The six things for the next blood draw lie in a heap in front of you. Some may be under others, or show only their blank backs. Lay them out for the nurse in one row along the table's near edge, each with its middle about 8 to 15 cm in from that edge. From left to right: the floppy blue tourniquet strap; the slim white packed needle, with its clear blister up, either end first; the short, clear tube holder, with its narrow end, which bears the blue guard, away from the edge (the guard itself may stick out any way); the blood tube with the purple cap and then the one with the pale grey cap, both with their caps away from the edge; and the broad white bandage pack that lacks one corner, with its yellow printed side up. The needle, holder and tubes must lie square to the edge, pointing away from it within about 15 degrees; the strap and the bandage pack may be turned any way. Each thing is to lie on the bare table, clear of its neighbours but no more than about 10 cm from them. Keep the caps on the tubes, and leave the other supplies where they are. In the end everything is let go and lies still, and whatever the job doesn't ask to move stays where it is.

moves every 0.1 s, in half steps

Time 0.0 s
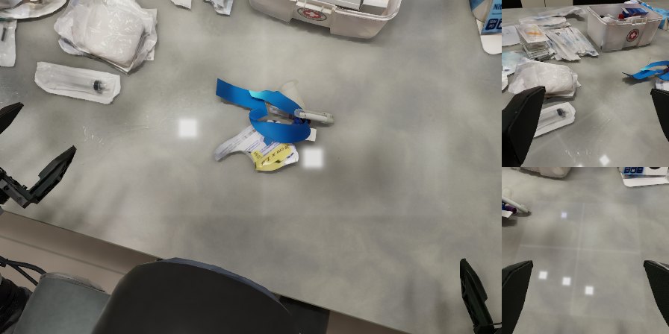C585 R570634239489558581599506510082e553631178 L437637274560526576579495439082e435647210

R487512520490484495460
R474522539480468489460
R456538563470450482472
R444548574466440476491
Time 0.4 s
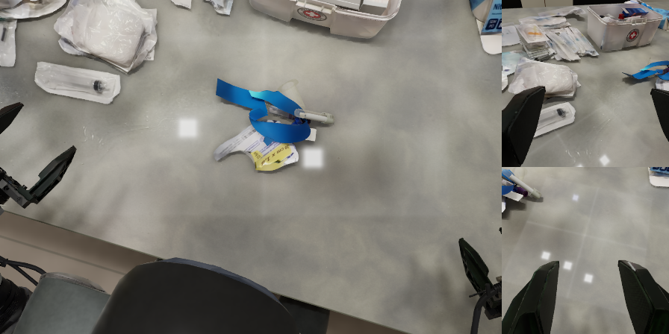C585 R564638247477568569595501531042e559627184 L437637274560525576579495439082e435647210

R431556584468434474500e566442579
R424562584468434474500e557442596
R410566580472430481500
R412568577476432482500
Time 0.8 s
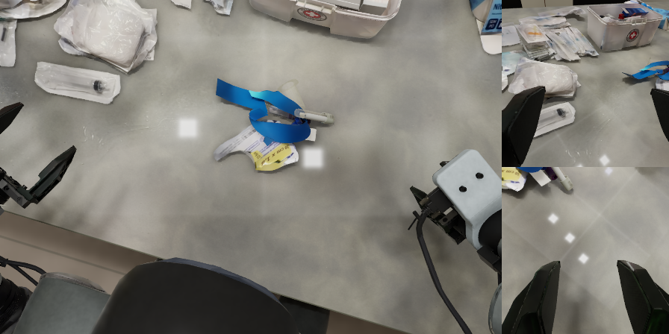C585 R550646264465581546573493568041e568619202 L437637274560526576579495439082e435647210

R413574568479428485500
R420572571485426485500
R424568563489424497500
R434562559492424502500
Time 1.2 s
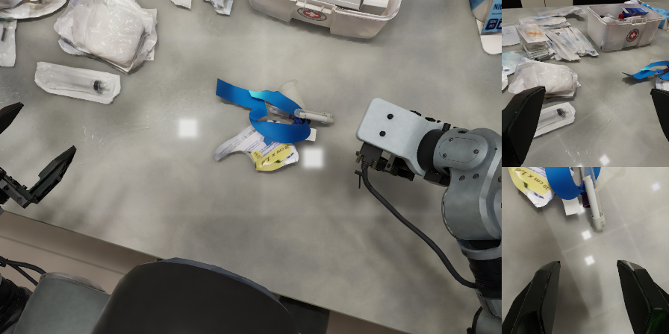C585 R534657277452585521536497593041e565620222 L437637274560526576579495439082e435647210

R444546551495434512500
R455532546498444515500
R471516535499462517500
R479508529500472515500
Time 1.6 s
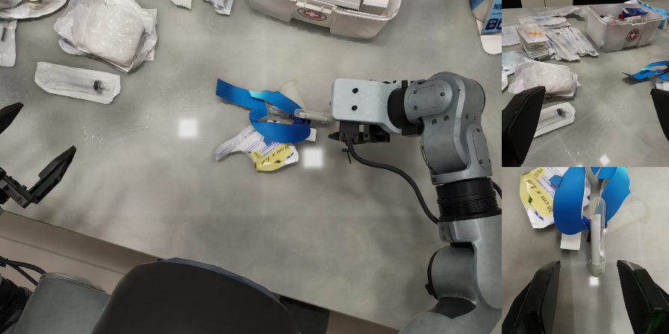C585 R525664284440580501505503600041e557623235 L437637274560525576579495439082e435647210

R491498519503484510500e478480533
R494492514504490505500e490478522
R495486510504496505500
R493486510504500505500
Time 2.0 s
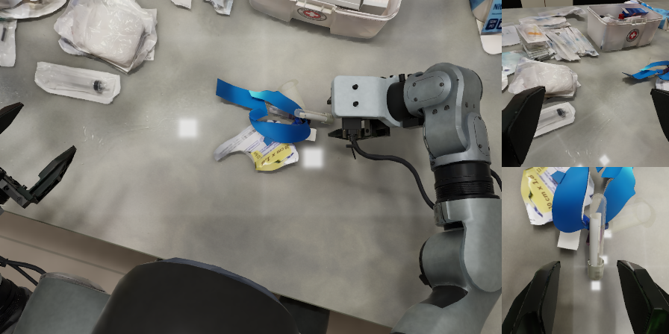C585 R525666284438579496499504600041e554621239 L437637274560525576579495439082e435647210

R491482513505498505500
R491480513505498505500
R493480512505500503500
R494486508
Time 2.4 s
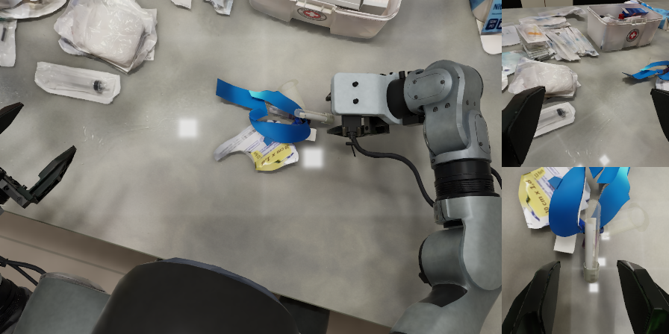C585 R524664285437578497499503600041e554621239 L437637274560525576579495439082e435647210

R495490505
R501494504
R501496504
hold
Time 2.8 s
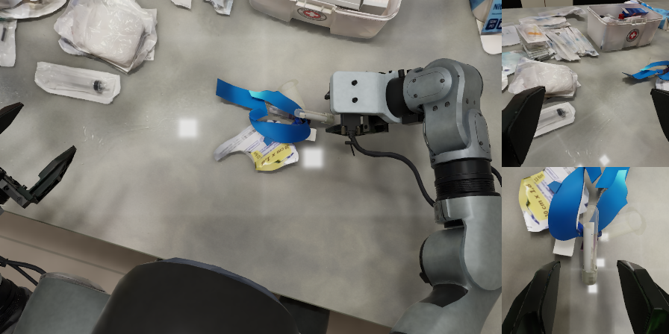C585 R524664286437578497499502600041e554621239 L437637274560525576579495439082e435647210

hold
hold
hold
R494514502501500502483
R486526502502498506483
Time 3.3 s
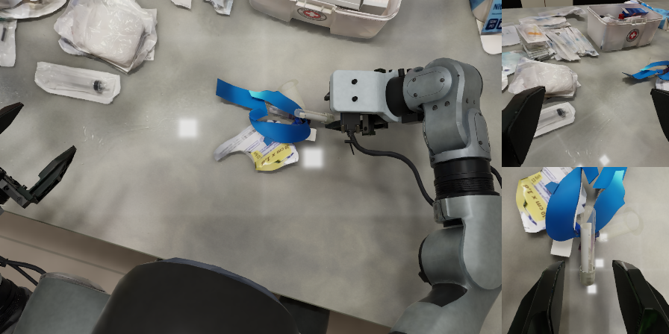C585 R523664286436577498499502600030e553621240 L437637274560525576579495439082e435647210

R481538499502498506491
R482544497
R487538498
R488532495
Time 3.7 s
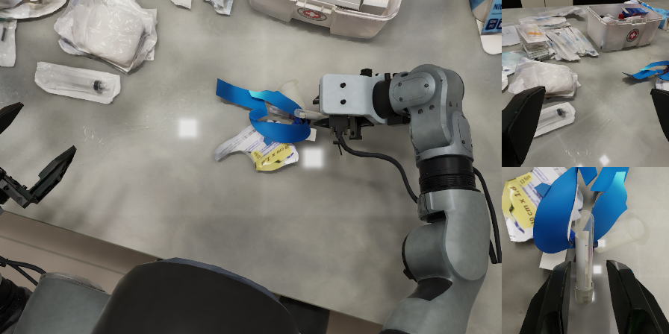C585 R520669287434575499500500600025e550623241 L437637274560525576579495439082e435647210

R496524495
R496518493
R498514492
R498510492
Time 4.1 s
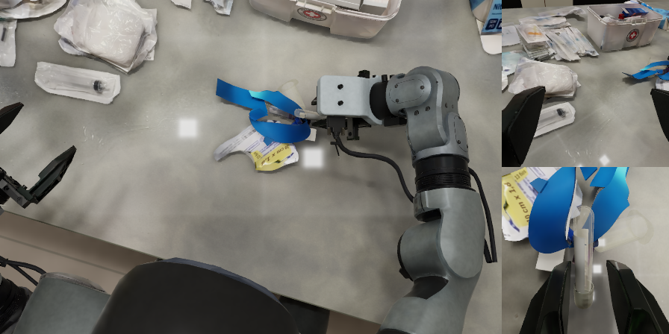C585 R520671287434575500500500600025e549624241 L437637274560525576579495439082e435647210

R498508492
R498508492
R498508492
R498508494
R499504496
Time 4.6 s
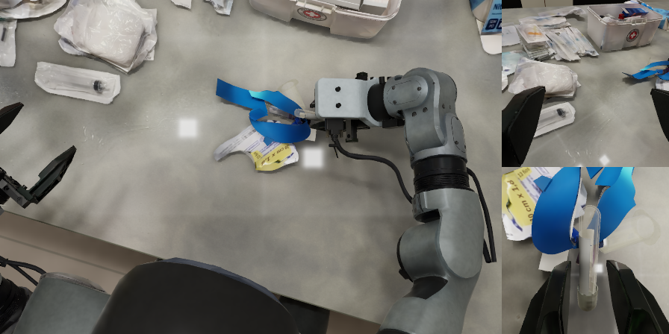C585 R519672286435576498499501600025e549624241 L437637274560525576579495439082e435647210

hold
hold
hold
R500500500501500502476
R500500500501500502476
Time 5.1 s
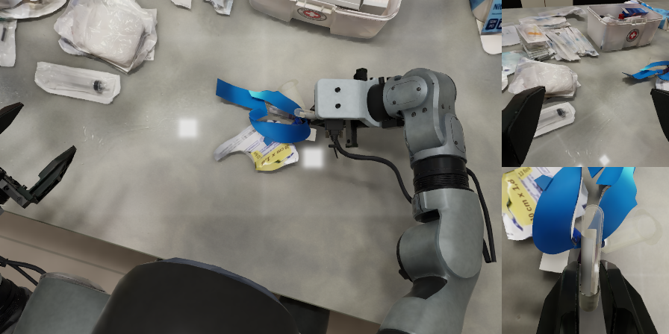C585 R519672286435576498498501600012e549624241 L437637274560525576579495439082e435647210

R500500500500500500489
R500500500500500500490
R500500500500500500490
R500500500500500500490
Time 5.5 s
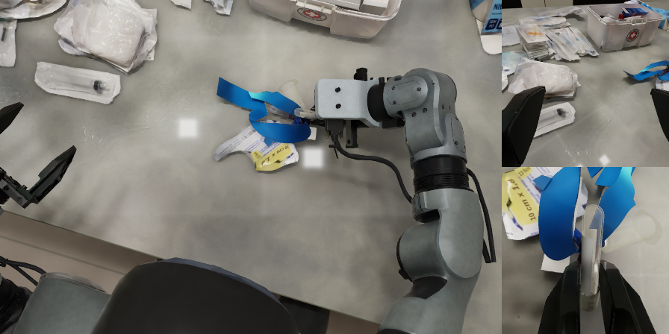C585 R519672286435576498498501600011e549624241 L437637274560525576579495439082e435647210

hold
R504486501
R508472500502500499490
R509458495510496497490
R510450491513492496490
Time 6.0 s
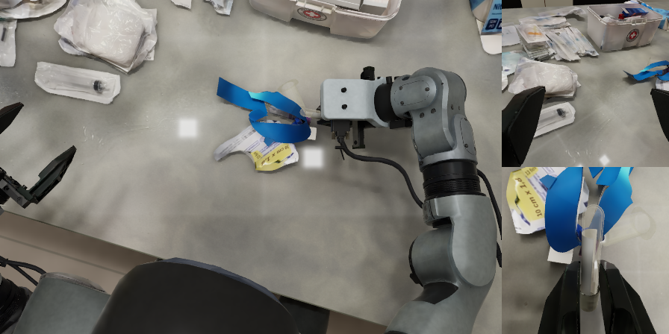C585 R522668285437578499497499600011e553623238 L437637274560525576579495439082e435647210

R507458475523480487490
R502468462531470479490
R497484438543452467490
R496496426546442458490e549466446
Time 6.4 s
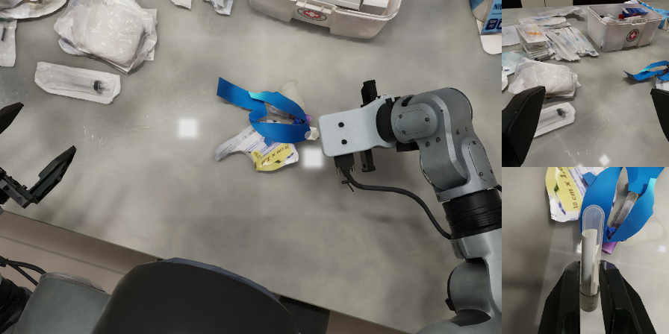C585 R524664277449586503477483596011e561619231 L437637274560525576579495439082e435647210

R494500414546430456490e542462451
R494502406541424453490
R495502404533418455490
R499504402528416452490
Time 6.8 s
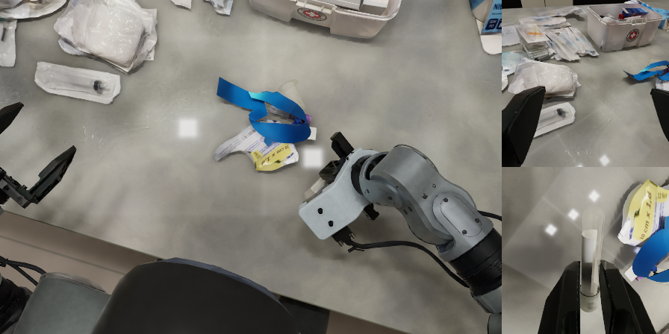C585 R523664261472596505432476569011e567613223 L437637274560525576579495439082e435647210

R503510410520422453490
R507516417516428454490
R507528438508446462490
R510536454506458469490
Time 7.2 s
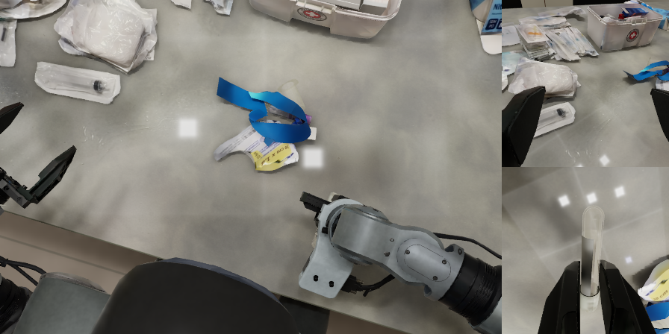C585 R523667247494600506407492535011e568613222 L437637274560525576579495439082e435647210

R507546473503478480490
R506552486502488487490
R505546496502496491490
R504538499e494510508
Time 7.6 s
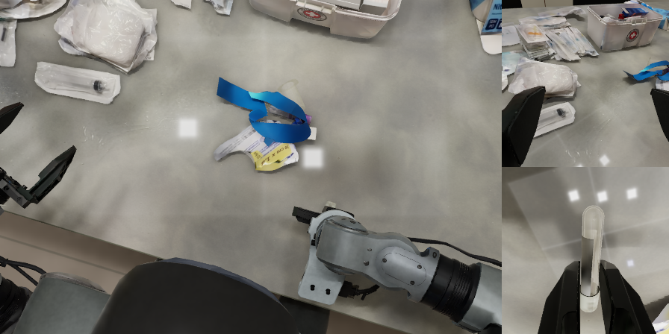C585 R524675245501600507404499527011e566618223 L437637274560525576579495439082e435647210

R502524499e496500509
R501516498
R501508496
R499504498
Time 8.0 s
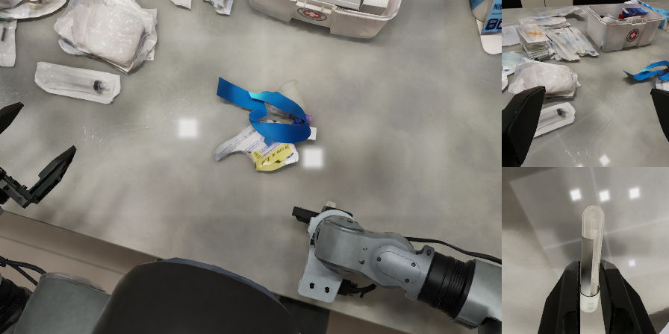C585 R524677245502600507404500527011e566618224 L437637274560525576579495439082e435647210

hold
hold
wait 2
R499502498500500500518 L529514513491516507463
R499502498500500500518 L555528526482530516463
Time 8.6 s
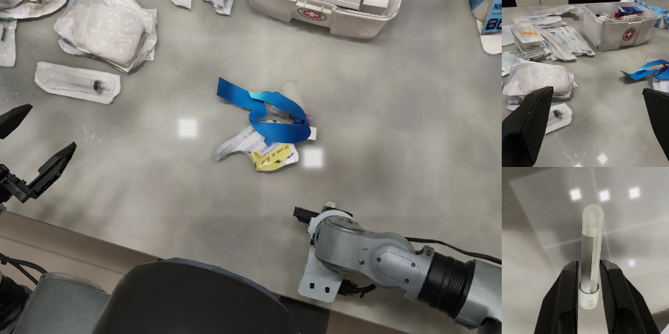C585 R524677245502600508404500527020e566617224 L440638275564528572576495435060e433646212

R499484498499502502514 L592546538475550528476
R499466498 L613560545471560537494e434462573
R501446502495510510500 L629570544475568545500e439458599
R504440505490520515500 L634578541478572546500
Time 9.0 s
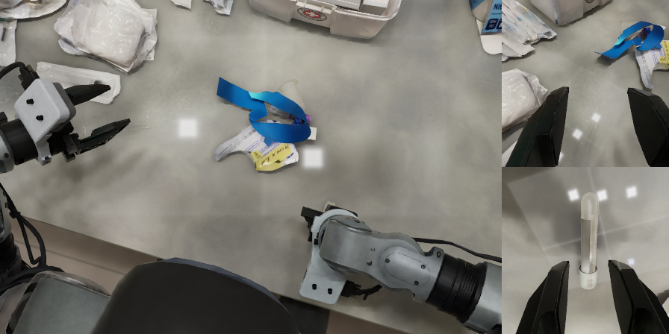C585 R525672245500600507405498531028e567614223 L459646284575553540547500412045e424640226

R510442512485540527500 L637578534486576546500
R513448517481556535500 L625582531492578552500
R520456527477574542500 L615584523495578554500
R521462536476582546500 L604584520495578554500
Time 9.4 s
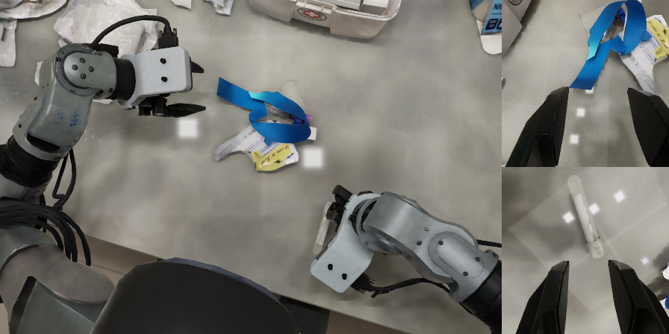C585 R529664248482598499423487562028e570606218 L484656290568573504499505400045e428633252

R524468539475588551500 L575576508493564548500
R524470541477588550500 L550562509495550541500
R529468544480590554500 L524542505498530528500
R530466546484590554500 L513518511502518516500
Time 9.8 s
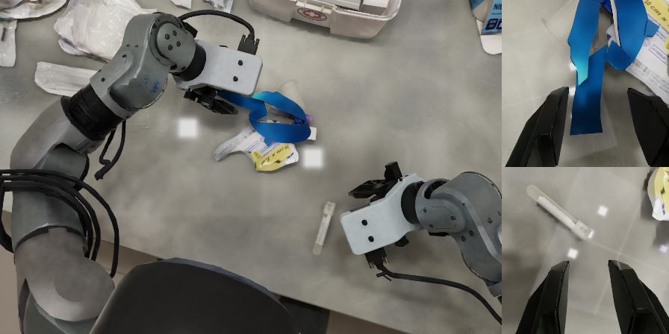C585 R534660254454589501470483594028e571604212 L493667290549585483470498405045e440630264

R534464546487590556500 L503504510504508507500e506478515
R534462546489588555500 L503490512505504503500e499476513
R537460548493586554500 L505486509
R538460547496586553500 L507488509
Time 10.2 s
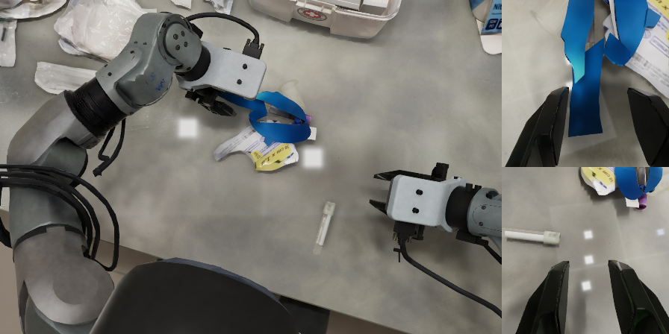C585 R539657260435572523525492596028e571602207 L493668290545587481467496406045e441628266

R532464541500570544500 L504486513505498496500
R529466535502556535500 L504486513505498496500
R523472529504536520500 L503490510
R518478520503524512500 L501494504e495484505
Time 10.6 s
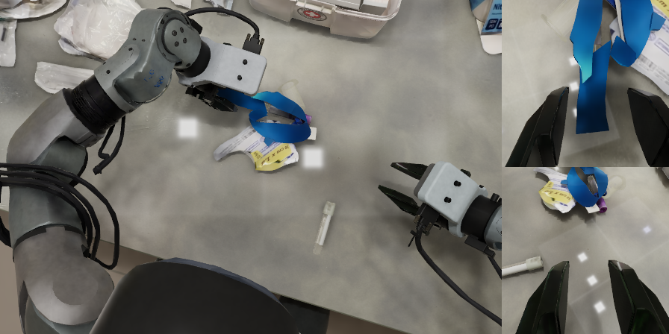C585 R543654263432560541553501585028e571601204 L493667292547587484468499405045e441627266

R513484515504512505500 Le495486505
R511488509502508501500
R511490509 L503504495
R509490508e500504494
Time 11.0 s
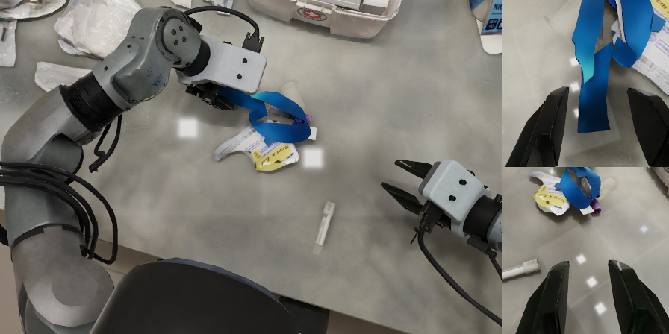C585 R544653264433560544556502583028e571601204 L493666292547587484468499405045e440626267

R509490508
R505488511
R502492506
hold
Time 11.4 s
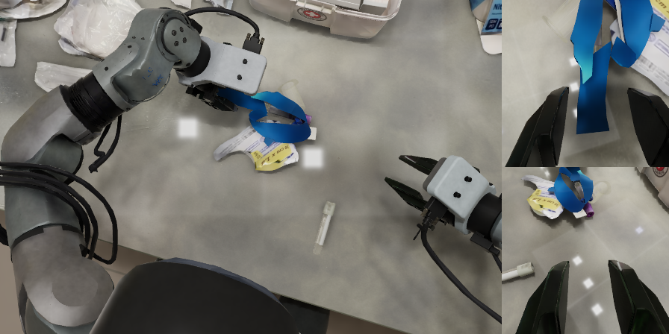C585 R544652265434559546557500582028e571601203 L493667292547587483468499405045e440626267

R501502498
hold
hold
hold
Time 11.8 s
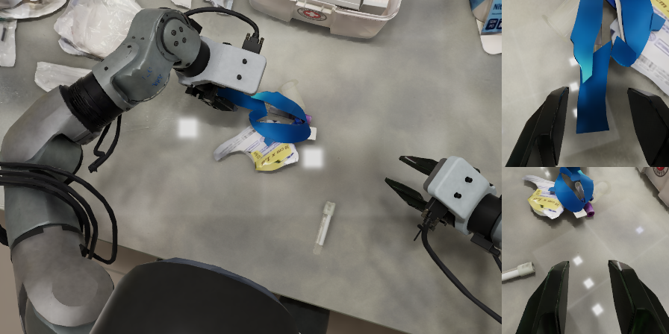C585 R545652265434559546557500582028e571601203 L493667292547587483468499405045e440626267

hold
L508514500502500499494
L516530498502500499494
L519546495
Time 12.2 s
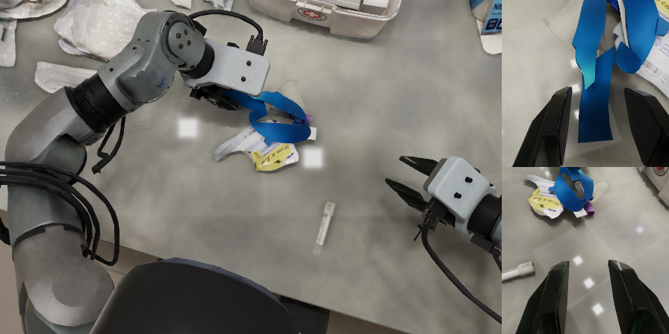C585 R545652265434559546557500582028e571601203 L495669292548586484468500405040e441627267

L517554493
L509544495
L505534496
L501522498
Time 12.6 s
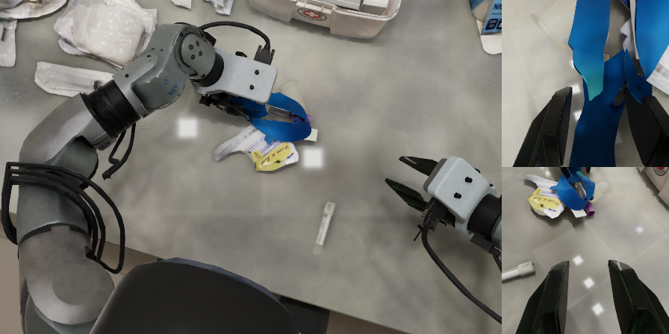C585 R545652265434559546557500582028e571601203 L497675291548586484469500405040e443630266

L501516498
L499510496
L499506496
L499506496
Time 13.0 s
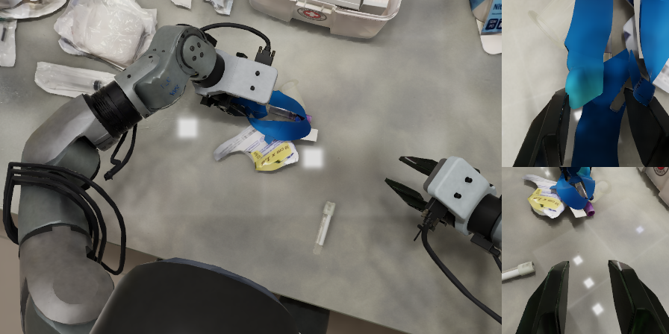C585 R545652265434559546557500582028e571601203 L497676291548586484469500405040e444631266

L499504496
L499504496
L499504496
L501502498
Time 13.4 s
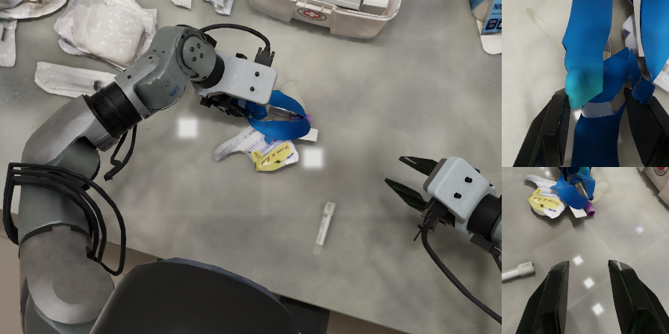C585 R545652265434559546557500582028e571601203 L497677291547587484469500405040e444631266

hold
hold
hold
hold
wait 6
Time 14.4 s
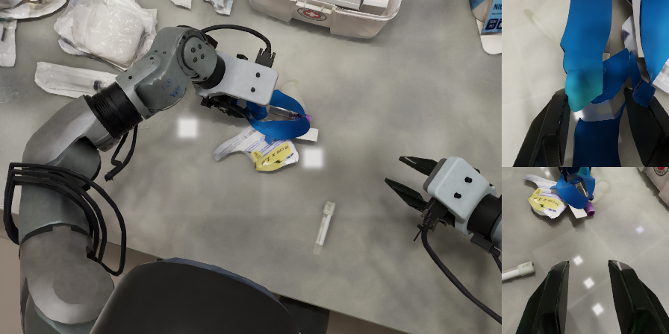C585 R545652265434559546557500582028e571601203 L497677291547587484468499405040e444631266

L494488502500500500513
L490478503500500500513
L487472504500500500508
L483472507
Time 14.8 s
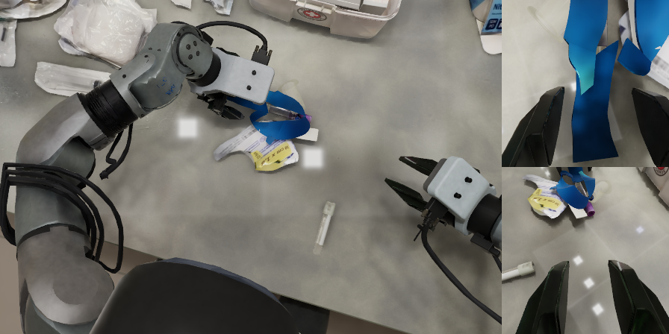C585 R545652265434559546557500582028e571601203 L495674291546587484468500405052e443630266

L490492501
L496508499
L503518497
L504522499
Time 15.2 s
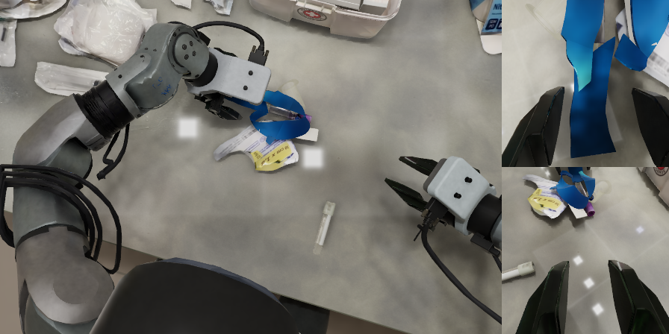C585 R545652265434559546557500582028e571601203 L495675291547587484468500405052e442630265

L502518499
L498512501
L496508501
L496506501
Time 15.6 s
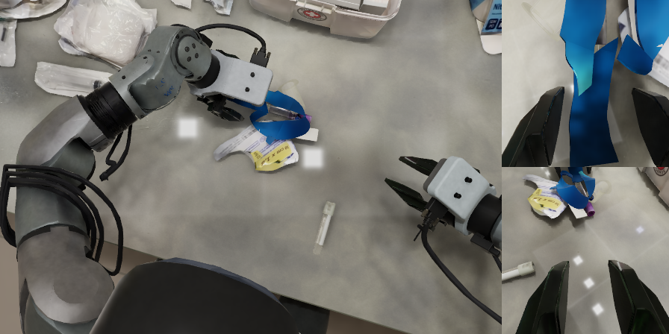C585 R545652265434559546557500582028e571601203 L496676291547587484468500405052e442630265

L498504499
L498504499
L498504499
hold
hold
